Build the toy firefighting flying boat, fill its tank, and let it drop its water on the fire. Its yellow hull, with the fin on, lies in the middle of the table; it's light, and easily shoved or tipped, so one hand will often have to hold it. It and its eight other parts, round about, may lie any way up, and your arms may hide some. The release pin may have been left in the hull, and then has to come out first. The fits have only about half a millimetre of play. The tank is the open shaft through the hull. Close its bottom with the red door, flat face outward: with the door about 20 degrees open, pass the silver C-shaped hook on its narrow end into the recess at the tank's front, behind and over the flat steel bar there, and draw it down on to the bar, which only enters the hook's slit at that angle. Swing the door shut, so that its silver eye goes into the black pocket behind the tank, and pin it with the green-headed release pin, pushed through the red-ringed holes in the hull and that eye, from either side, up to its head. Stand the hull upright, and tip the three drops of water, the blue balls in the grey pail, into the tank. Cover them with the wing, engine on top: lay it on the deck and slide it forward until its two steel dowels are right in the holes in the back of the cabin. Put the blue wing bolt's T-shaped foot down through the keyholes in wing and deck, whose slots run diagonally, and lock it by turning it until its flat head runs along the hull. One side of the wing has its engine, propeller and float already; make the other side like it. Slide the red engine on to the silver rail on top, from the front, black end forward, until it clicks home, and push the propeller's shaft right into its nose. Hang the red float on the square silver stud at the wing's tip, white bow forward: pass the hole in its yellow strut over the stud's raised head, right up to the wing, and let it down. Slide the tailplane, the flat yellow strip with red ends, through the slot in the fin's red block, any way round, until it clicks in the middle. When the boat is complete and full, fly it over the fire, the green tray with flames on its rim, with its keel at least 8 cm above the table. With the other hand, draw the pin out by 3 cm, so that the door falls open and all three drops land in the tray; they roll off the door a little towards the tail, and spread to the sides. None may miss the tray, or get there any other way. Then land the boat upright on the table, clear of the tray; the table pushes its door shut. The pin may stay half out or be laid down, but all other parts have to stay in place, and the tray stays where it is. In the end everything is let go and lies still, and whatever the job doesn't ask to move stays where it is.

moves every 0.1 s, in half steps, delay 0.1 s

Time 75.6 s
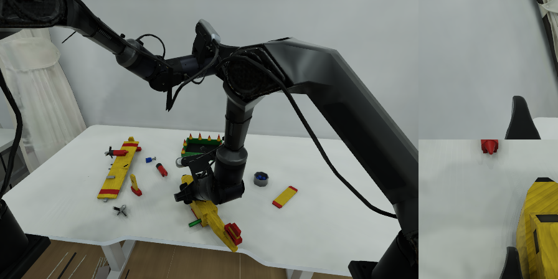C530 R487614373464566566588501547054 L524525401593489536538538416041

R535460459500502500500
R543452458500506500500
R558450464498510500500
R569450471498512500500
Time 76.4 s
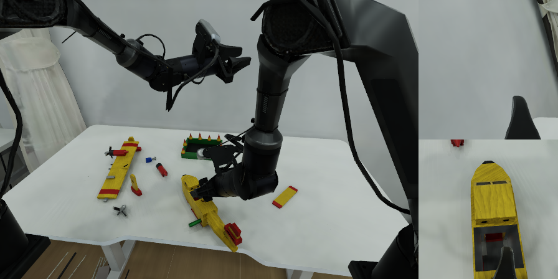C530 R505602367472568568593501538060 L524525401593489536538538416041

R557520537494514497500
R559526535492512497500
R561528538492514497500
R553528535494512497500
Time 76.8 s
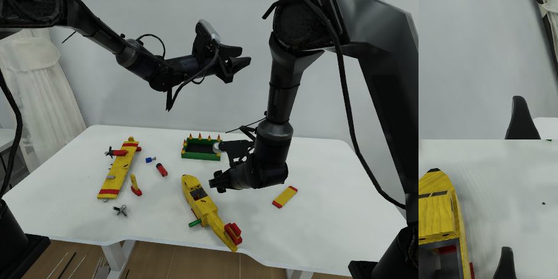C530 R516605374479571568596501529060 L524525401593489536538538416041

R557530533494514497500
R565532534492514497500
R558528529492512499500
R562528528492512499500
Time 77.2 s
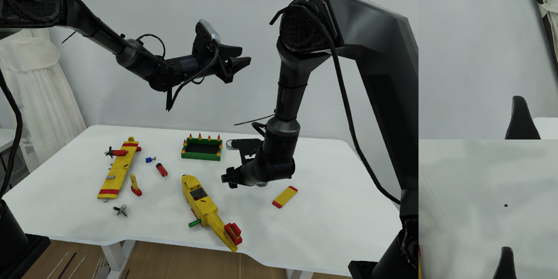C530 R526608380486573567598500521060 L524525401593489536538538416041

R562528524492512499500
R559528523492512499500
R553526517494510499500
R544524512494508499500
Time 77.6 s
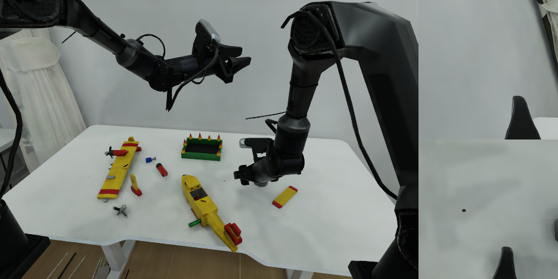C530 R535611383490575565599501514060 L524525401593489536538538416041

R538520509496508499500
R529518508496506499500
R525516505496504499500
R521516503
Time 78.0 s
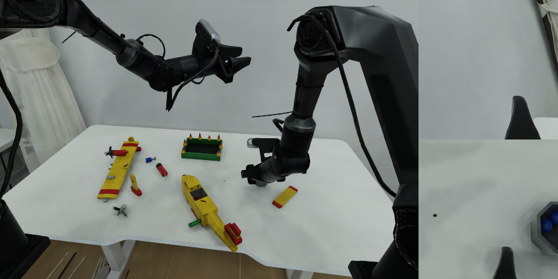C530 R541612385494576565600500510060 L524525401593489536538538416041

R521516503496504501500
R519516504
R519516504
R514514500496502501500
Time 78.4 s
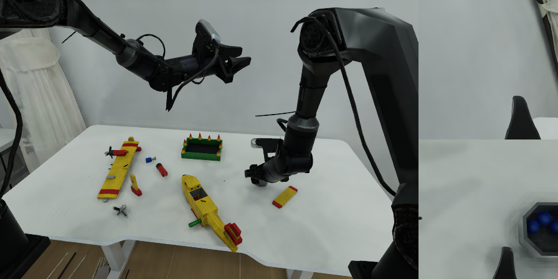C530 R543613386495576564600500508060 L524525401593489536538538416041

R510512499
R504510499
R504510499
R502508500
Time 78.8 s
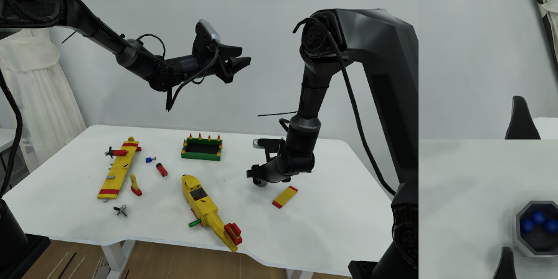C530 R544614386495577564600500508060 L524525401593489536538538416041

R502508500
R502508500
R502506498
hold
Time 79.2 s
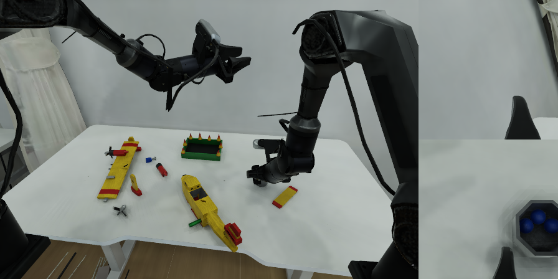C530 R545615386495577563600501507060 L524525401593489536538538416041

hold
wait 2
R500512512
R499522522
R498526529
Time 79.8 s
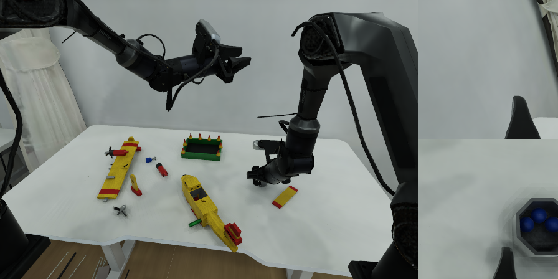C530 R545617387495578563600501507060 L524525401593489536538538416041

R499520522
R498518516
R498516514
R498514514502500498500
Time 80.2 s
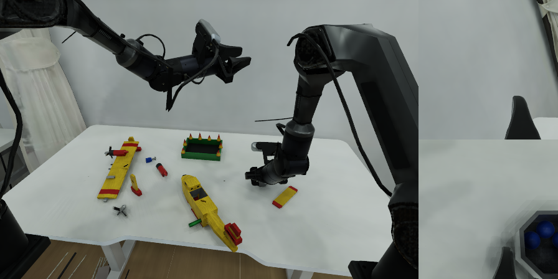C530 R544620390495577563600501507060 L524525401593489536538538416041

R500512512
R499512510
R500510512
R500508514
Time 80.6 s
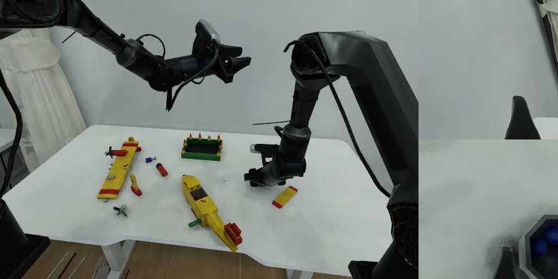C530 R544623392495578563600501507060 L524525401593489536538538416041

R502504512
R501500508
R503500504
hold
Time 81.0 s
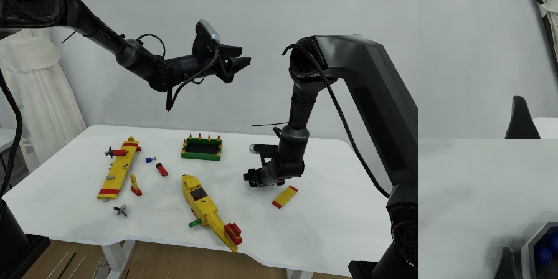C530 R544624393495577563600501507060 L524525401593489536538538416041

hold
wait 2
R500498502500500500460
R502498502500500500460
R502498500500500500460
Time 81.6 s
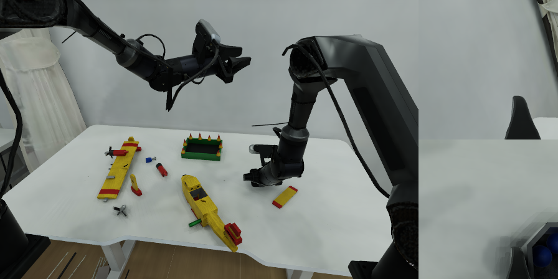C530 R544624393495577563600500508046 L524525401593489536538538416041

R500500500500500500460
R498498500500500500460
R498498500500500500460
hold
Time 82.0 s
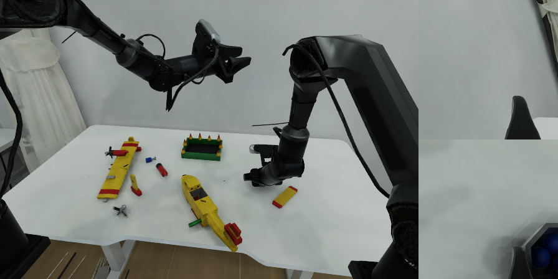C530 R544624393495577563600500507046 L524525401593489536538538416041

hold
hold
hold
hold
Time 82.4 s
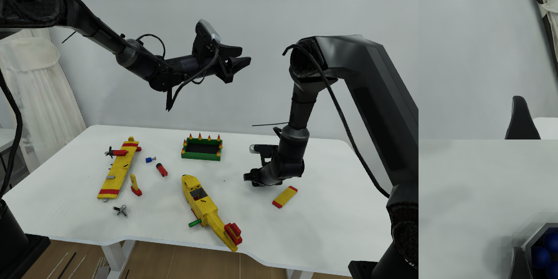C530 R544624393495577563600500507046 L524525401593489536538538416041

hold
hold
hold
hold
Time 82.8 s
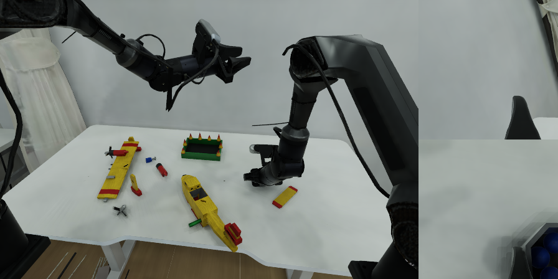C530 R544624393495577563600500507046 L524525401593489536538538416041

hold
hold
hold
hold
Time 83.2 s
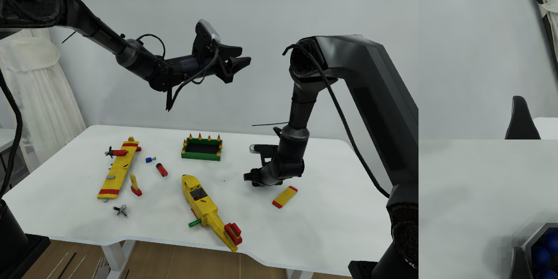C530 R544624393495577563600500507046 L524525401593489536538538416041

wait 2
R500492500
R498484500
R490470497498500502490
R481462490497498504490
R455462480491496511490
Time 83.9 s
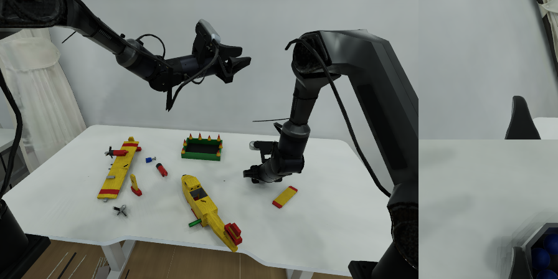C530 R543619394494577563600501507046 L524525401593489536538538416041

R436466470486496516490
R424472461481496521490
R420476456479494521490
R437484462484494514490
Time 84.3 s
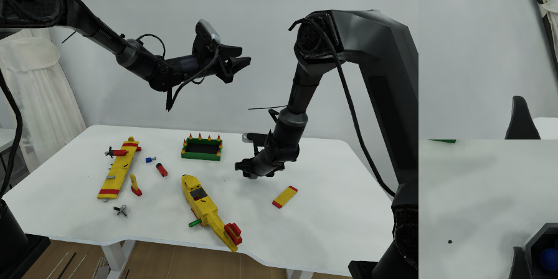C530 R532613390486581557599511508046 L524525401593489536538538416041

R440482457483494512490
R437478454481494513490
R446480459483496510490
R445480453481496509490
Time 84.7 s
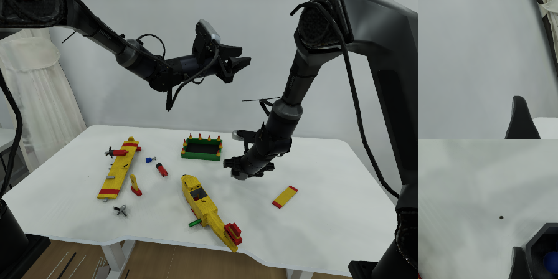C530 R522610384479585549598519509046 L524525401593489536538538416041

R441480449481496507490
R450482458483498506490
R444484459485498506490
R438484458482498504490
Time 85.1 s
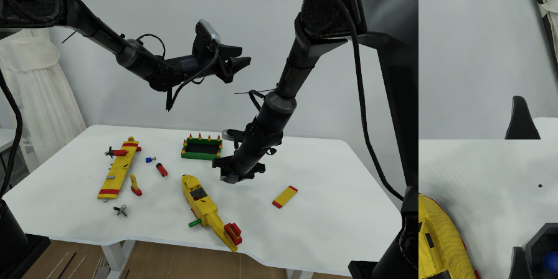C530 R514607376476588540597523508046 L524525401593489536538538416041

R447486463486498504490
R444486459486498502490
R439488453484500500490
R448490460486500500490
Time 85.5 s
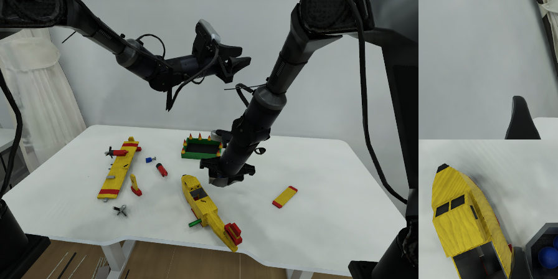C530 R505605370474591532597525507046 L524525401593489536538538416041

R446488455486500500490
R450488454486500498490
R454488456488500498490
R461492461490500497490
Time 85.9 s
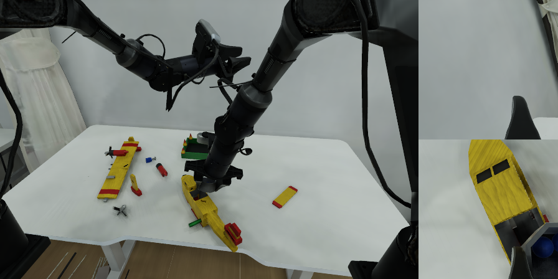C530 R496603362475594524597524505046 L524525401593489536538538416041

R469496466492502497490
R476498471494500497490
R481500476494500499490
R486500486
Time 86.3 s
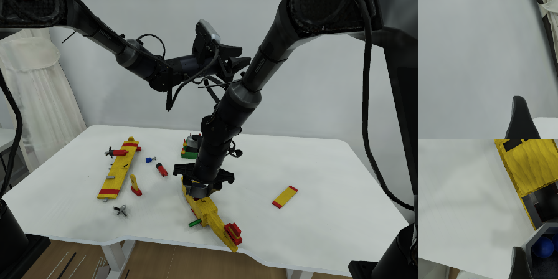C530 R492603357477595520597523504046 L524525401593489536538538416041

R489506489
R491512491
R491516491498500498490
R493518493
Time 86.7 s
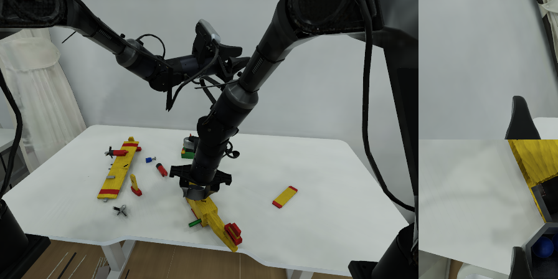C530 R491603355477595519597523504046 L524525401593489536538538416041

R494518497
R498518498
R498516500
R496512501
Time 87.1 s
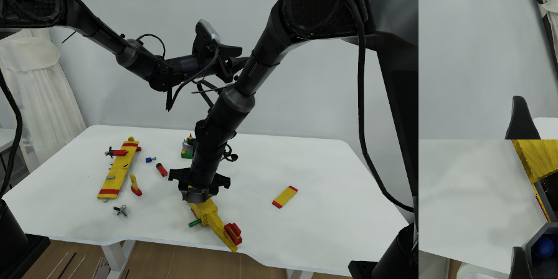C530 R490605355477596518597522503046 L524525401593489536538538416041

R496508501
R496506503
R496506503
R496506503
